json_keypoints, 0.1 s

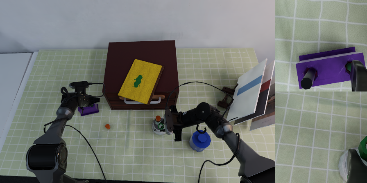R 257 -39 165, 0 63 -77, 99 13 11, 24. L 398 331 104, 42 5 -91, 9 -100 -2, 11. Camera 3 -11 945, 47 10 -88, 7 -99 -8
{"right": {"points": [256.5, -115.3, 257.5, 235.0, -41.9, 162.4, 278.2, -36.3, 167.1]}, "left": {"points": [347.5, 325.0, 213.2, 399.1, 316.2, 104.1, 396.3, 346.7, 104.6]}}

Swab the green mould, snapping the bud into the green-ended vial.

{"right": {"points": [256.4, -115.5, 257.3, 246.7, -40.4, 163.7, 266.4, -37.8, 165.8]}, "left": {"points": [347.7, 324.3, 206.1, 400.0, 305.6, 96.9, 395.9, 355.2, 97.8]}}
